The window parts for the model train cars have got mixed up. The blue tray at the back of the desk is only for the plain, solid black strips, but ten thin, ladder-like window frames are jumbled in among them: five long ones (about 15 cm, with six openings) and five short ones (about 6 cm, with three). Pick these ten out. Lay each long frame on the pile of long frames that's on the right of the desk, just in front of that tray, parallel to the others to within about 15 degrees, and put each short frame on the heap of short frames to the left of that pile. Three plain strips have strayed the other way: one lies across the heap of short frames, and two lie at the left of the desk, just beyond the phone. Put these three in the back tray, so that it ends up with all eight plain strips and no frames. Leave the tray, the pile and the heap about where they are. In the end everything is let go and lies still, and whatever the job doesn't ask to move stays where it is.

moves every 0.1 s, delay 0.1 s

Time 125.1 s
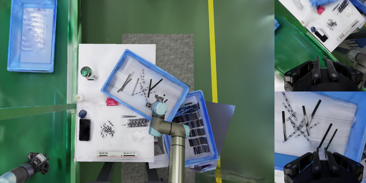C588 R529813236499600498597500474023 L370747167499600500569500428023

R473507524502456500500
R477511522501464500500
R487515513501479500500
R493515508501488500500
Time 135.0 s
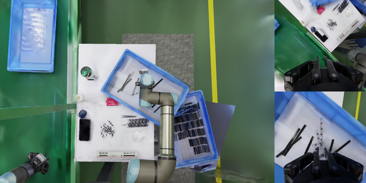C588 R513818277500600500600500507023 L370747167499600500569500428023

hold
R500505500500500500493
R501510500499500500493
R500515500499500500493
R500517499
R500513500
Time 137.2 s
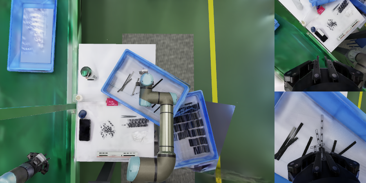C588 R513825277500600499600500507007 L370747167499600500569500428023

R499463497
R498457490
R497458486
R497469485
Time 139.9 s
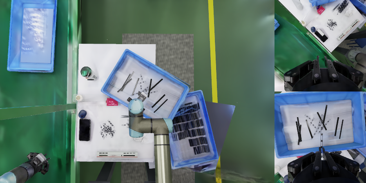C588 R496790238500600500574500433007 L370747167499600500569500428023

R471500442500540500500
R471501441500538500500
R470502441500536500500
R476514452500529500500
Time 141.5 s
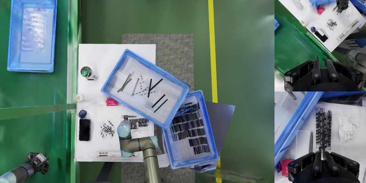C588 R480823205500600500506500400007 L370747167499600500569500428023

hold
hold
hold
R500500500500500500516
R500500500500500500516
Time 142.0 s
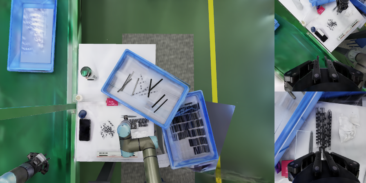C588 R480823205500600500506500400008 L370747167499600500569500428023

R500490501500500500514
R500481501
R502460507501508500500
R505447512501515500500
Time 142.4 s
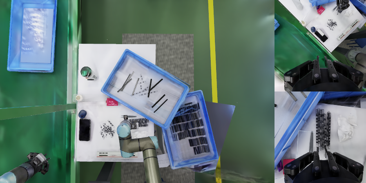C588 R480819205500600499505499400023 L370747167499600500569500428023

R511441528501525500500
R516446539500530500500
R521460553500535500500
R524472558500537500500
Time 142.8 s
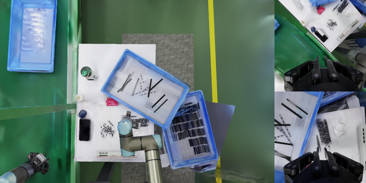C588 R484800216500600500475500403023 L370747167499600500569500428023

R526485562500538500500
R526490562500539500500
R526498562500540500500
R526501562500540500500
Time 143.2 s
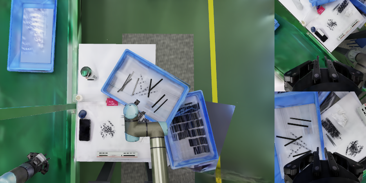C588 R493794237500600500433500426023 L370747167499600500569500428023

R526509562500539500500
R526513562500537500500
R524528558500533500500
R522537553500530500500
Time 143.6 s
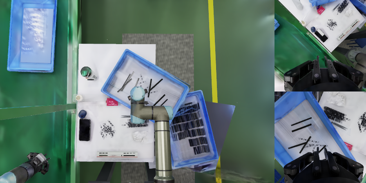C588 R502798260500600500406500465023 L370747167499600500569500428023

R515545536500522500500
R511545524500516500500
R505536509500507500500
R503528505500503500500
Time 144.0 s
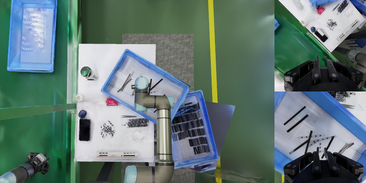C588 R507813272500600500400500491023 L370747167499600500569500428023

R501512501
R500507500
hold
hold
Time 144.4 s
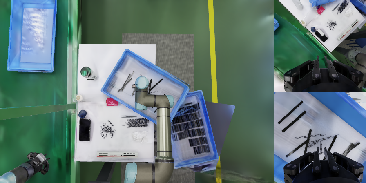C588 R507818273500600500400500493023 L370747167499600500569500428023

hold
R500505500500500500493
R500510500500500500493
R500515500499500500494
R501516500
R500514500
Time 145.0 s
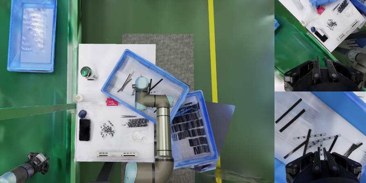C588 R507822273500600500400500493016 L370747167499600500569500428023

R500509501
R500506500
R500504500
R500502499
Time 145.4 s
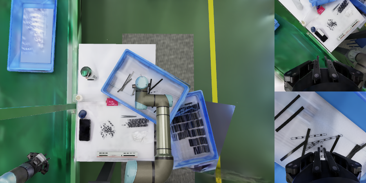C588 R507825273500600500400500493016 L370747167499600500569500428023

hold
hold
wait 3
R500501499500500500491
R500501499500500500491
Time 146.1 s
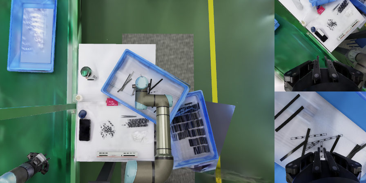C588 R507825273500600500400500493016 L370747167499600500569500428023

R501501499500501500492
R501500499
R501494499
R501488500
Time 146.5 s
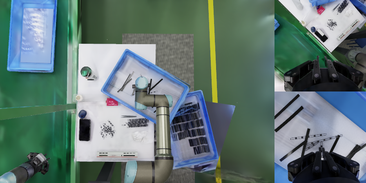C588 R507825273500600500400500493007 L370747167499600500569500428023

R499474498
R498463498
R493458492
R490459489
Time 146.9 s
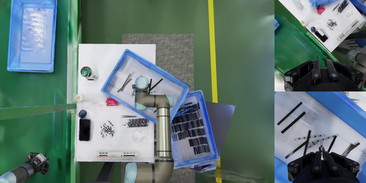C588 R506817272500600499400500493007 L370747167499600500569500428023

R490469488
R493479490
R496491495
R498495498
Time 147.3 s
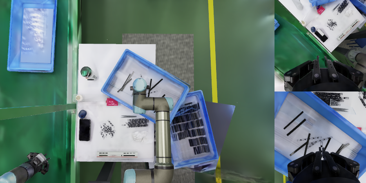C588 R503807268500600500400500493007 L370747167499600500569500428023

R499498500
R500498500
R500498500
R500498500
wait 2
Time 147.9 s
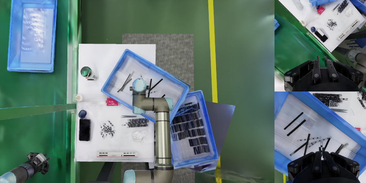C588 R503806268500600500400500493007 L370747167499600500569500428023

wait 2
R497493497
R494485493
R480480477
R469481463
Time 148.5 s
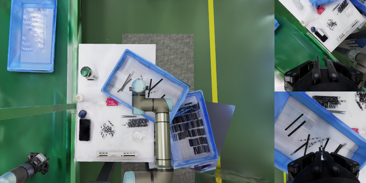C588 R502803266500600500400500493007 L370747167499600500569500428023

R456486447
R452489442
R448495438
R448497439
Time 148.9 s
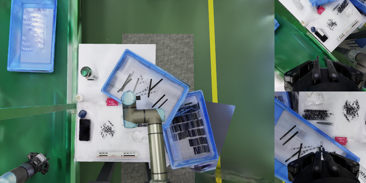C588 R487798248500600500400500493007 L370747167499600500569500428023

R448500438
R448500438
R448502438
R449504438
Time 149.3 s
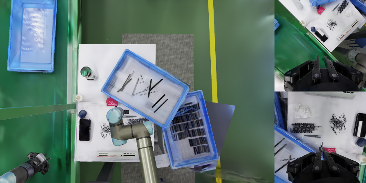C588 R468797226500600500400500493007 L370747167499600500569500428023

R450512439
R450518440
R457532448
R463541455
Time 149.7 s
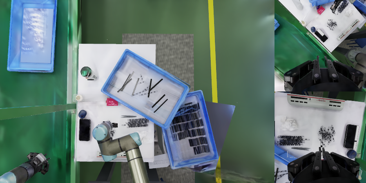C588 R450802204500600500400500493007 L370747167499600500569500428023

R478548472
R486549483
R496538494
R498529496
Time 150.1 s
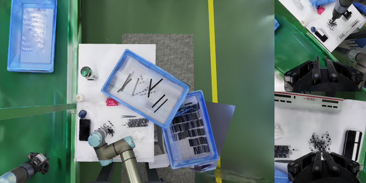C588 R442817194500600500400500493007 L370747167499600500569500428023

R500514499
R500508499
hold
hold
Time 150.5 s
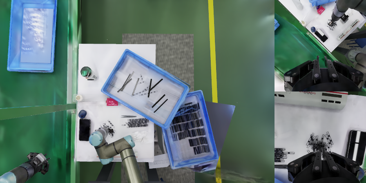C588 R442823194500600500400500493007 L370747167499600500569500428023

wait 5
R500500500500499500516
R500500500500499500516
R500491500500499500514
R500481501
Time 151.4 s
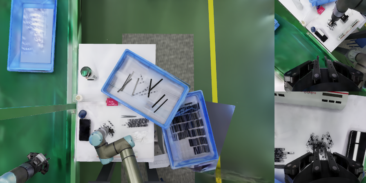C588 R442823193500600500400500493022 L370747167499600500569500428023

R505461508
R509447516501499500500
R522445535501498500500
R530451549500497500500
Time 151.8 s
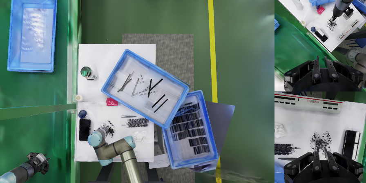C588 R444810197501600500400501492023 L370747167499600500569500428023

R540467563500496500500
R542478566500496500500
R544491568500496500500
R545494569500496500500
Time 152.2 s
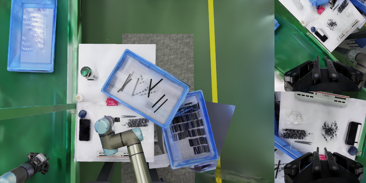C588 R457798218501600500401501488023 L370747167499600500569500428023

R545498569500496500500
R545499569500496500500
R545500569500496500500
R545500569500495500500
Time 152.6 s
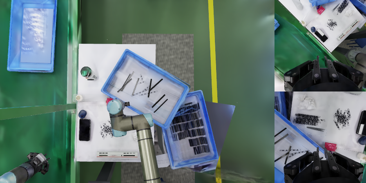C588 R473798243501600500401501483023 L370747167499600500569500428023

R545500569500495500500
R545500569500496500500
R545505568500496500500
R545509568500496500500
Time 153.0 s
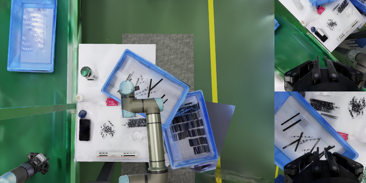C588 R489798268501600500403501477023 L370747167499600500569500428023

R542521563500496500500
R539529559
R528539541
R519541528500499500500
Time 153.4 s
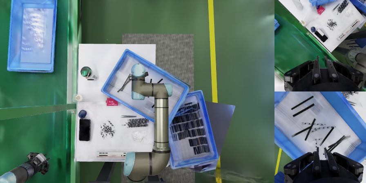C588 R503806290501600500404501474023 L370747167499600500569500428023

R508535511
R505525507
R502512501
R501506500
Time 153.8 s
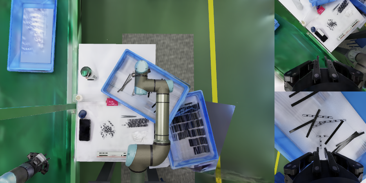C588 R507817295501600500404501473023 L370747167499600500569500428023

hold
hold
hold
R501504501500500500493
R501509501500500500493
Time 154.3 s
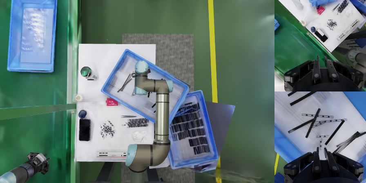C588 R507818295501600500404501473022 L370747167499600500569500428023

R501514501500500500494
R501516500
R501515499
R501511499
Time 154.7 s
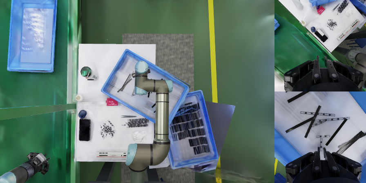C588 R507822295501600500404501473016 L370747167499600500569500428023

R500507499
R500503500
R500503500
hold
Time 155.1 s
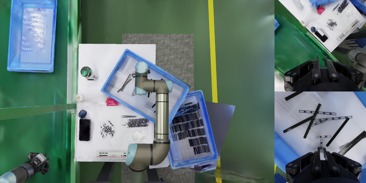C588 R507824295501600500404501473016 L370747167499600500569500428023

hold
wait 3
R500500500500500500491
R500500500500500500491
R500500500500500500492
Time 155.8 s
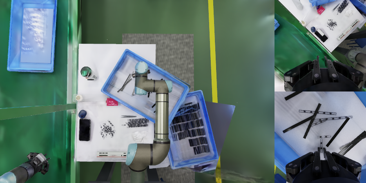C588 R507825295501600500404501473011 L370747167499600500569500428023

hold
R500495500
R500490500
R499475498
R498463497
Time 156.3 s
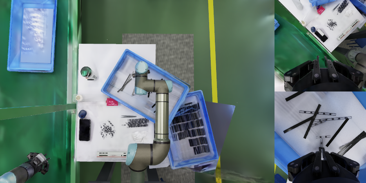C588 R507823295501600499404500473007 L370747167499600500569500428023

R494456492
R491459487
R491469486
R494478489
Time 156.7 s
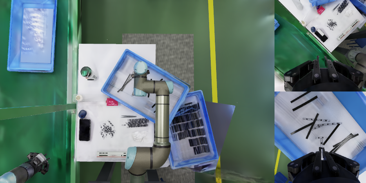C588 R505810291501600500404501473007 L370747167499600500569500428023

R497489495
R498494498
R499497500
R499498500
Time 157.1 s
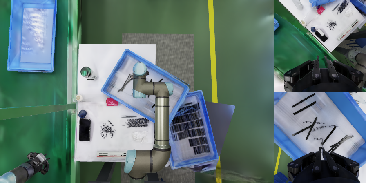C588 R504806290501600500404501473007 L370747167499600500569500428023

hold
hold
hold
hold
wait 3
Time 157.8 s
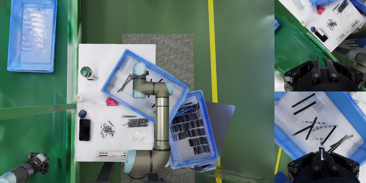C588 R504806290501600500404501473007 L370747167499600500569500428023

hold
R498492496
R495485492
R484480474
R475481459
R465485441
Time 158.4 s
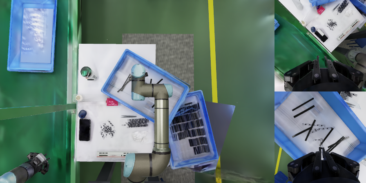C588 R500801284501600500404501473007 L370747167499600500569500428023

R461488436
R458495431
R458496432
R458499431
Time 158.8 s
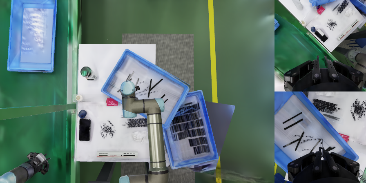C588 R486798261501600500404501473007 L370747167499600500569500428023

R458499431
R458500431
R459499432
R459501431
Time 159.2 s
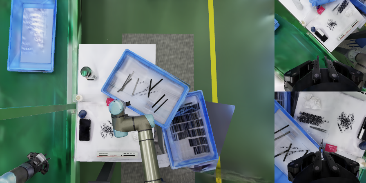C588 R471798236501600500404501473007 L370747167499600500569500428023

R459503431
R459511432
R459517434
R464531442
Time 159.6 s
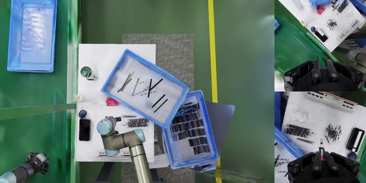C588 R456800211501600500404501473007 L370747167499600500569500428023

R469541449
R481548467
R488548480
R497538494
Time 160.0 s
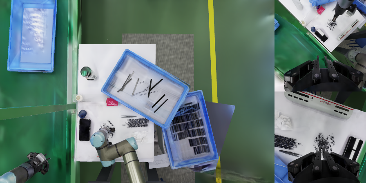C588 R446814195501600500404501473007 L370747167499600500569500428023

R498528497
R501514499
R500507499
R501502499
